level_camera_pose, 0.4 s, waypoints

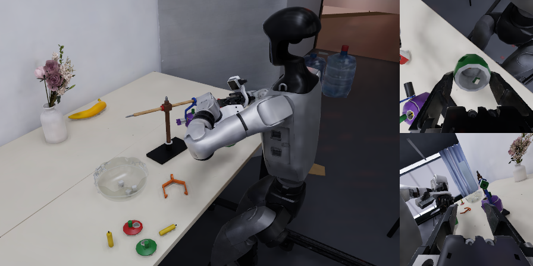R 77 564 1117, -76 -18 -62, -63 44 64, 50. L 95 616 982, 40 86 33, 18 28 -94, 60. Camera 718, 0 52 85, 100 0 0
R519641529424482438437544564050 L524654495540586533518528406060

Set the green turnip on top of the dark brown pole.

R526646522440500420424529558066 L524654495540586533518528406045
